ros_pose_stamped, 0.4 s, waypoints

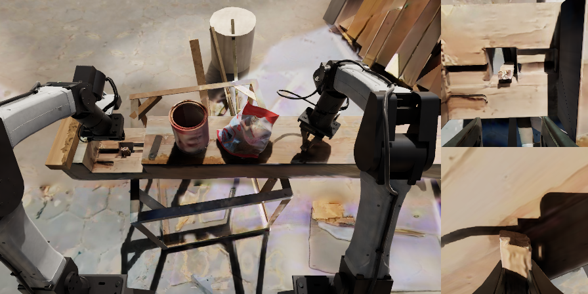R 401 -287 25, -16 11 -98, -62 -78 2, 17. L 400 285 56, 22 0 -97, -1 -100 0, 44. Camera -10 -30 703, 50 1 -87, 0 -100 -1
right_pose: {position: {x: 0.4008, y: -0.2873, z: 0.0251}, orientation: {x: -0.939, y: 0.330, z: 0.093, w: 0.024}}
right_gripper: {position: 0.0174}
left_pose: {position: {x: 0.4004, y: 0.2854, z: 0.0555}, orientation: {x: -0.994, y: 0.003, z: -0.112, w: 0.001}}
left_gripper: {position: 0.0443}

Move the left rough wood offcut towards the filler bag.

right_pose: {position: {x: 0.4038, y: -0.2805, z: 0.0179}, orientation: {x: -0.947, y: 0.307, z: 0.090, w: 0.024}}
right_gripper: {position: 0.0000}
left_pose: {position: {x: 0.4009, y: 0.2854, z: 0.0556}, orientation: {x: -0.993, y: 0.003, z: -0.114, w: 0.001}}
left_gripper: {position: 0.0447}
